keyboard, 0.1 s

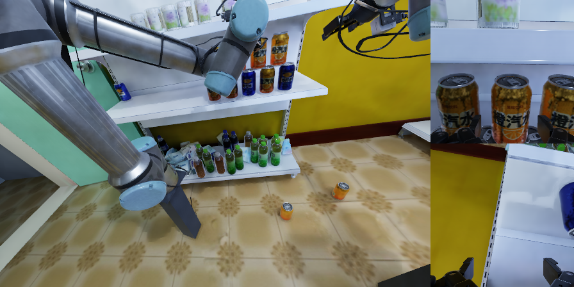R 443 87 677, -2 52 86, -99 11 -8, 88. L 76 87 670, 2 31 95, 100 0 -2, 74. Camera 997, -11 61 79, 99 17 0

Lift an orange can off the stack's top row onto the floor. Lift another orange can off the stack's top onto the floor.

R> a29 f1 s5 i2 q2 j1 L> x1
